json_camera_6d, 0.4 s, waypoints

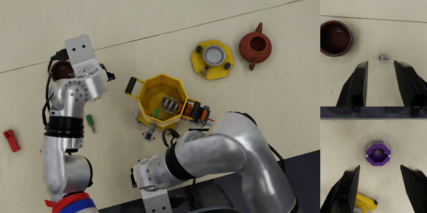R -19 152 756, 0 22 98, -97 25 -6, 49. L -156 -83 778, -16 -28 95, 94 -33 7, 30. Camera 833, 0 -21 -98
{"right": {"position": [-0.019, 0.152, 0.756], "rotation": [0.256, 0.944, -0.209, -0.967, 0.250, -0.055], "gripper": 0.049}, "left": {"position": [-0.156, -0.083, 0.778], "rotation": [-0.289, -0.904, -0.314, 0.943, -0.326, 0.069], "gripper": 0.030}}

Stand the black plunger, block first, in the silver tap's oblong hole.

{"right": {"position": [-0.020, 0.156, 0.791], "rotation": [0.257, 0.946, -0.198, -0.966, 0.251, -0.053], "gripper": 0.050}, "left": {"position": [-0.148, -0.076, 0.818], "rotation": [-0.232, -0.920, -0.316, 0.964, -0.262, 0.056], "gripper": 0.023}}
